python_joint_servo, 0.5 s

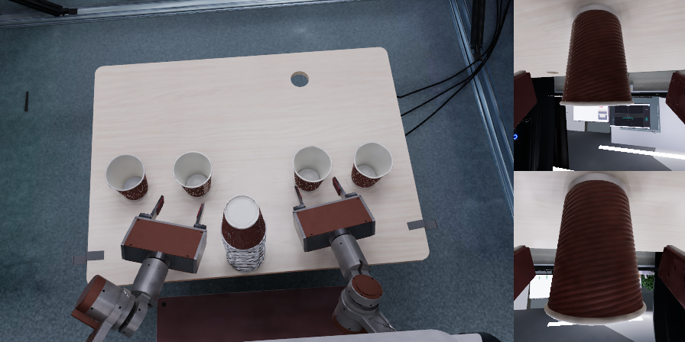R joints 92 -92 -120 -66 119 -20 69, 452 -141 79, 85 16 -50, -19 98 0, 83. L joints -63 -96 121 -103 -134 -27 -32, 418 162 103, 84 -21 -50, 25 97 0, 84. Camera 66 16 1169, 37 -2 -93, -6 -100 0
right.servo_j([1.598, -1.603, -2.094, -1.160, 2.070, -0.346, 1.204])
right.gripper.move(0.083)
left.servo_j([-1.108, -1.668, 2.113, -1.805, -2.340, -0.465, -0.565])
left.gripper.move(0.084)

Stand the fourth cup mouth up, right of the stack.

right.servo_j([1.507, -1.579, -2.103, -1.320, 2.204, -0.402, 1.053])
right.gripper.move(0.084)
left.servo_j([-1.106, -1.662, 2.115, -1.802, -2.342, -0.461, -0.566])
